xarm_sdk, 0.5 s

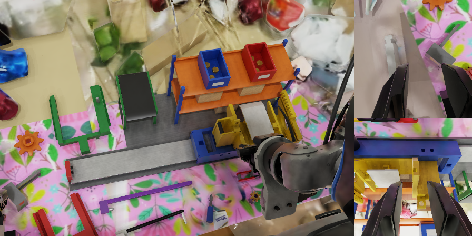R 215 -56 102, 51 -3 -86, 5 100 -1, 26. L 254 361 80, 49 -8 -87, -37 -92 -13, 35. Camera 20 194 715, 40 -21 -89, -28 -95 10
right.set_servo_cartesian([214.8, -55.8, 102.2, -179.6, 30.8, 177.5])
right.set_gripper_position(272)
left.set_servo_cartesian([254.5, 360.6, 79.6, -171.7, -28.6, -25.8])
left.set_gripper_position(359)

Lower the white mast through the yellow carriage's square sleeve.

right.set_servo_cartesian([214.5, -55.2, 101.8, -179.8, 30.7, 177.4])
right.set_gripper_position(279)
left.set_servo_cartesian([232.3, 386.5, 79.8, -173.5, -27.9, -14.0])
left.set_gripper_position(374)
